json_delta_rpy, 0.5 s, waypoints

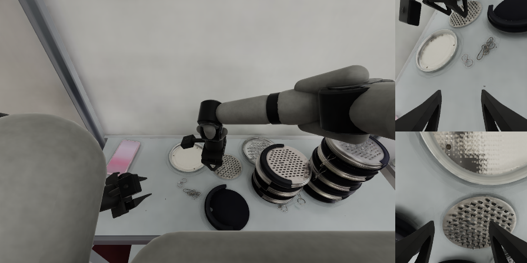R 477 -12 53, 1 -9 -100, 97 -24 3, 58. L 344 199 111, 53 -68 -50, -84 -35 -42, 43. Base. Camera 65 63 618, 71 -2 -71, -1 -100 2

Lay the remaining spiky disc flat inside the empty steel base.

{"right": {"position": {"x": 4.8, "y": -55.0, "z": 0.2}, "rotation": {"roll": 3.4, "pitch": -0.2, "yaw": -7.4}, "grip": 1.00}, "left": {"position": {"x": 0.1, "y": 0.0, "z": 0.0}, "rotation": {"roll": 0.0, "pitch": 0.1, "yaw": 0.0}, "grip": 0.49}, "base": {"forward": 0.0, "left": 0.0, "turn_left": -0.1}}
